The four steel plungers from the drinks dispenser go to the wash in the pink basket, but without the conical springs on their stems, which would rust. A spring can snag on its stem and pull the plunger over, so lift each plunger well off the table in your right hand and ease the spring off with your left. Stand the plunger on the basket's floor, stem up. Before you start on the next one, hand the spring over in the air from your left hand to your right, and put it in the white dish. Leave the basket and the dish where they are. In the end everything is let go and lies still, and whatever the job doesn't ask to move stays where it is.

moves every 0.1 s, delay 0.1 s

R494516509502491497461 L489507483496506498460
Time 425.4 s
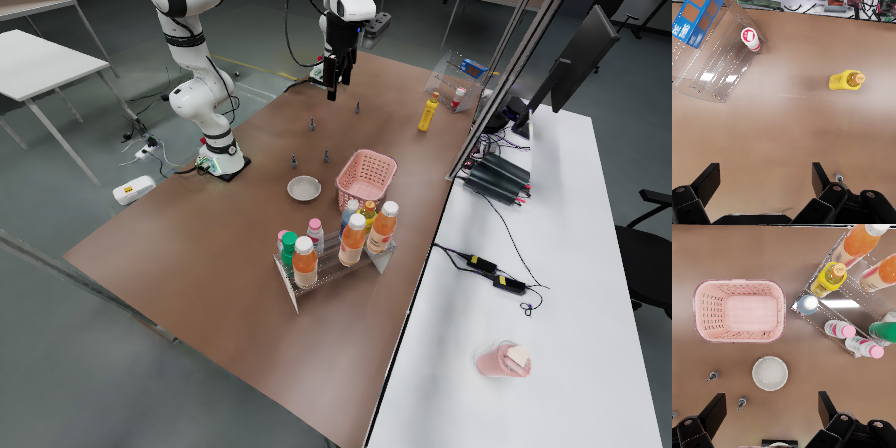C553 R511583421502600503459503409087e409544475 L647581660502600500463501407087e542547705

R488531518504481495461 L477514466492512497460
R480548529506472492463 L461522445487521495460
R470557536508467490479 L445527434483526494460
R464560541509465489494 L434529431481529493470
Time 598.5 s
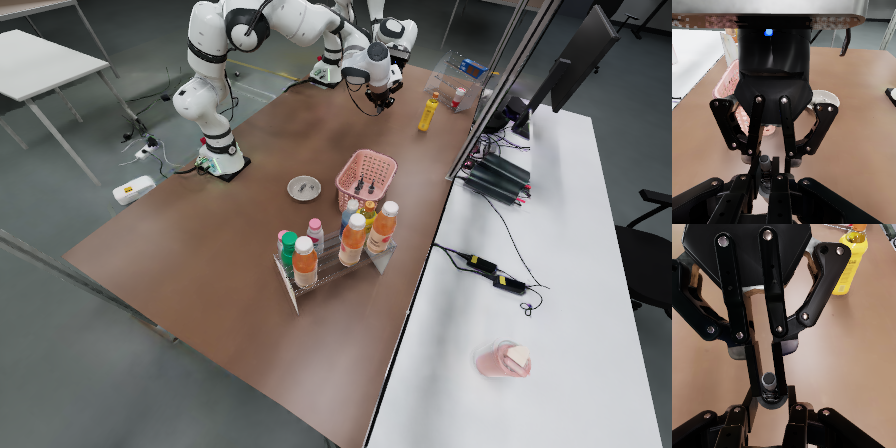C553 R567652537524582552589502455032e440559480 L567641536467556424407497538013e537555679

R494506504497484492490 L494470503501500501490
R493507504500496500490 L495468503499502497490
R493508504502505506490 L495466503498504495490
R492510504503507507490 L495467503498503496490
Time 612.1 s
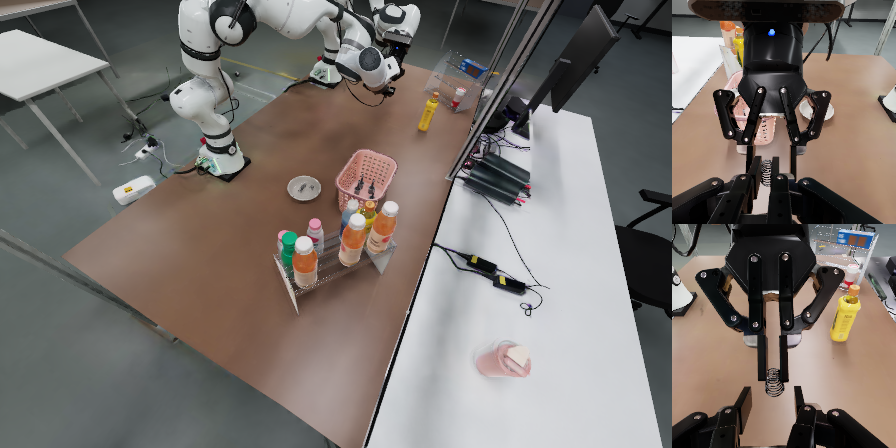C553 R566637538531565570591500460044e433554477 L565628537467556424408499539013e533551684

hold
hold
R498499500
R497499500
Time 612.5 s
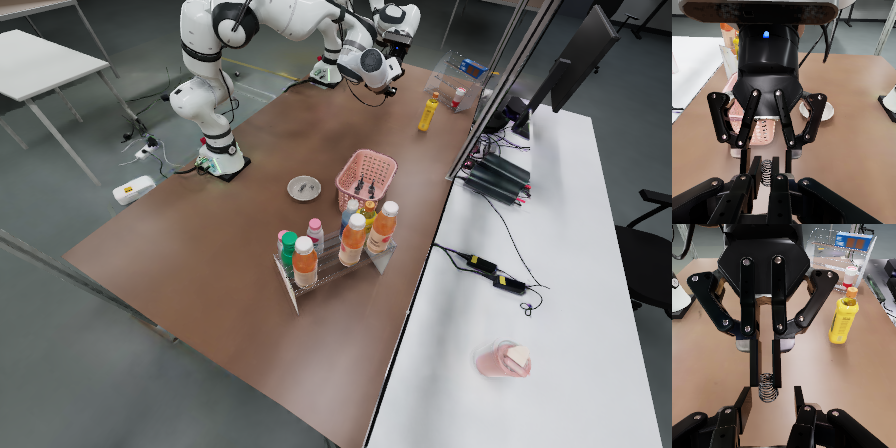C553 R567637538531564570591500460044e435555476 L565628537467556424408499539013e533551684

R497500499
R497500499
R497500499
R497500499
R497500499
R497500499
R497500499
R497500499
R497500499
R497500499
R498500499
R498500499
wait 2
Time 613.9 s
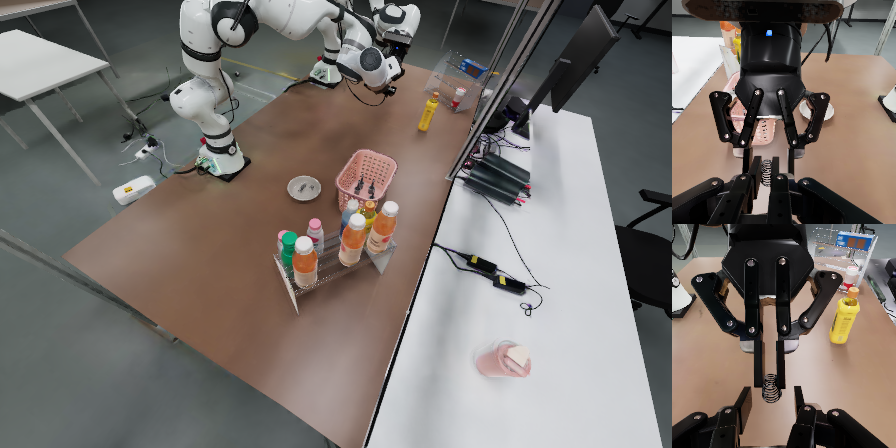C553 R566636538531564570592500460044e434555476 L565628537467556424408499539013e533551684

hold
hold
hold
R501500499500500500460
R501500499500500500460
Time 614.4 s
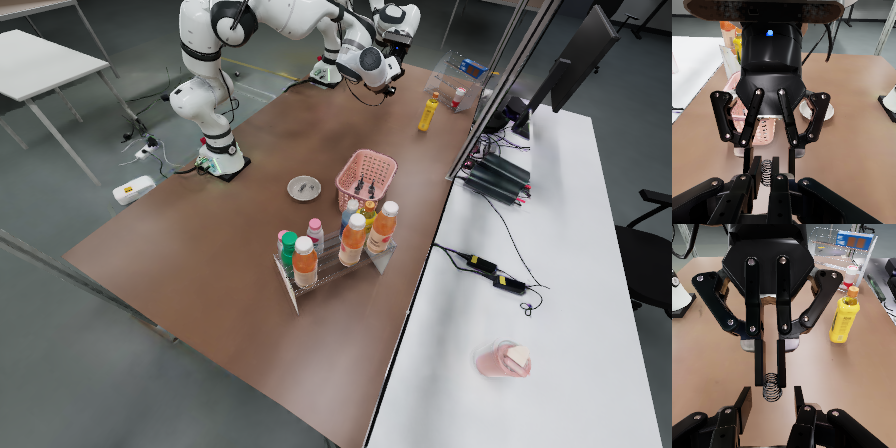C553 R566637538531564570591500459043e434555476 L565628537467556424408499539013e533551684

R501500500500500500460
R501500500500499500473
R501500500500500500481
R501500500500500500481
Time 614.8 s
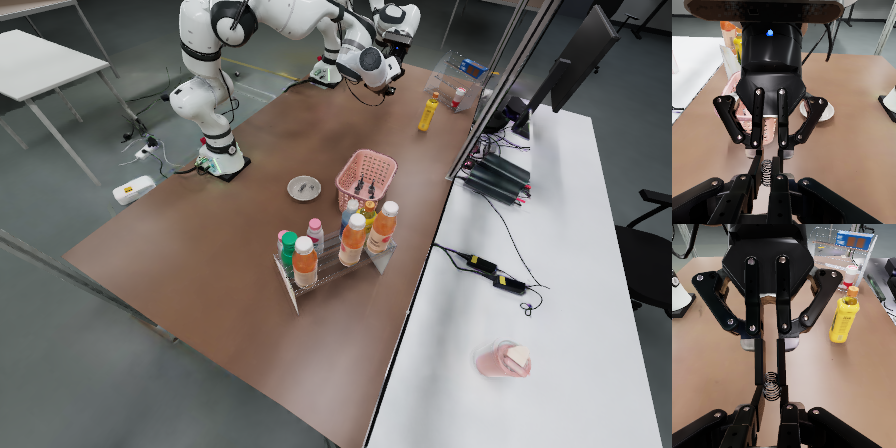C553 R566637538531564570591500459019e434555476 L565628537467556424408499539013e533551684

R501500500500500500481
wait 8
L499500500500500500515
L500500500500500500515
L500500500500500500515
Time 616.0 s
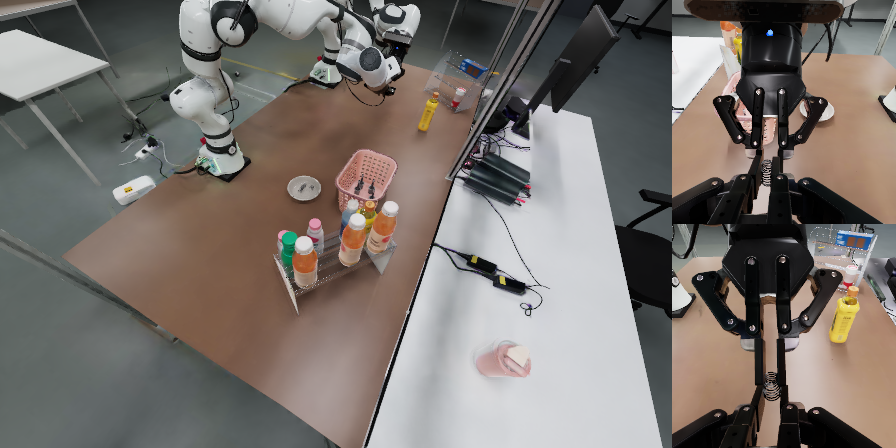C553 R566637538531564570591500459019e434555476 L565628537467556424408499539016e533551684

L500500500500500500509
hold
R500499502
R500499503
R500499502
hold
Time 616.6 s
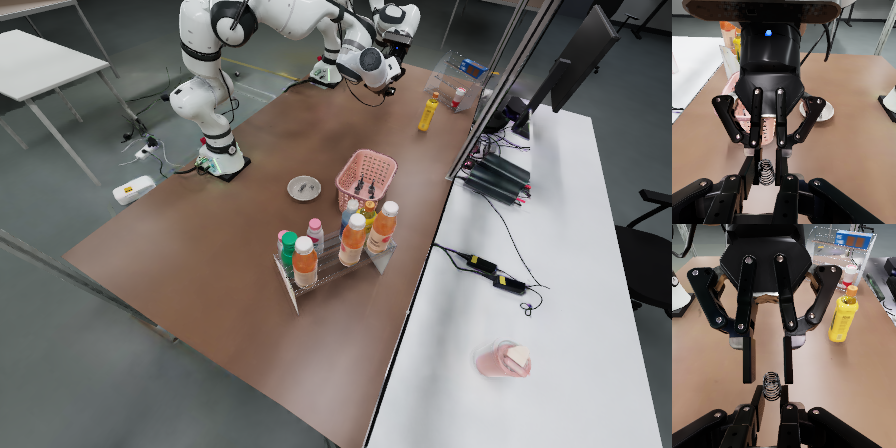C553 R566637538531565570591500459019e434555476 L565628537467556424408499539028e533551684

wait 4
R495512489
R490524478
R473536459493499504490
R457545444485499507490
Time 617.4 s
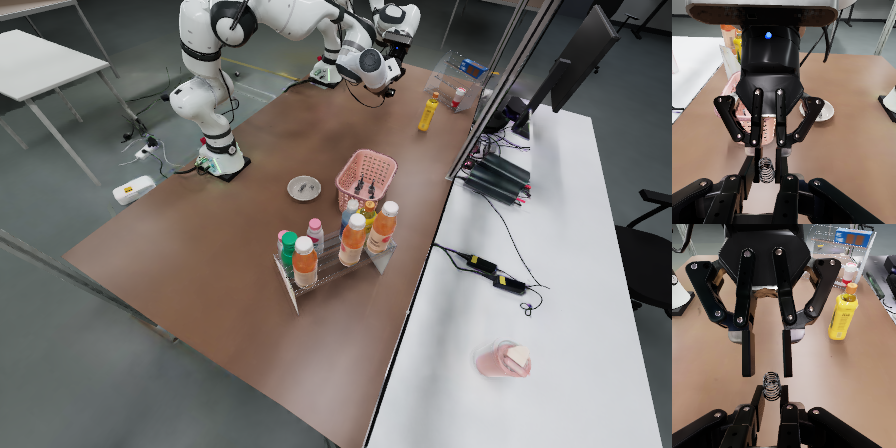C553 R565640534531566569591500459019e433554476 L565628537467556424408499539028e533551684

R443545436478499510490
R432539433473499512490
R426533433470500513490
R423530433469500513490
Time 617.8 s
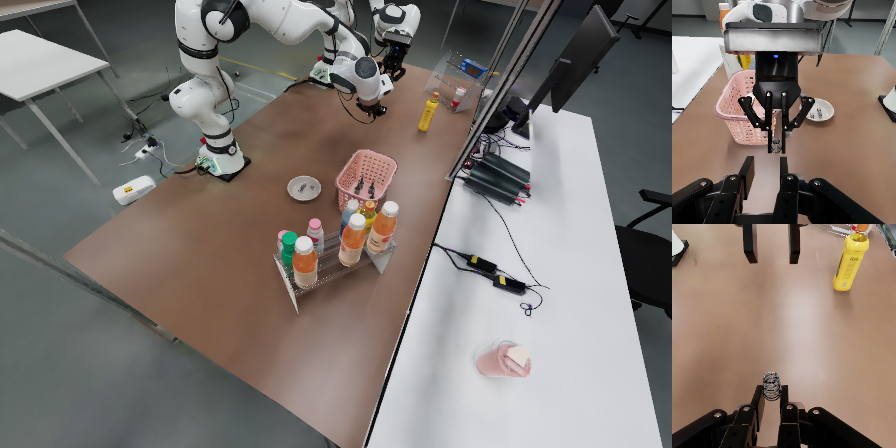C553 R554654517523581554592501460019e429552476 L565628537467556424408499539028e533551684

R422530434469501513490
R423531435469501513490
R424533435473500512490
R425533436477500511490
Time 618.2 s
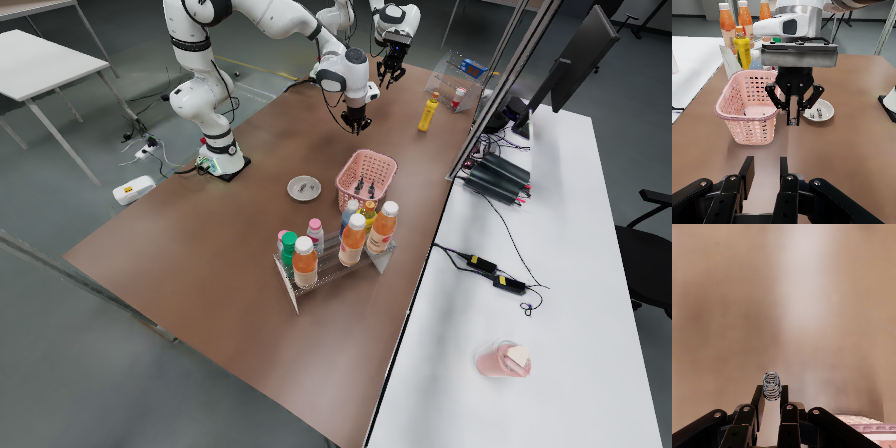C553 R535663496511596525592500460019e420547480 L565628537467556424408499539028e533551684

R426533436483500508490
R427533435487500506490
R428533434489500504490
R428533433489499504490
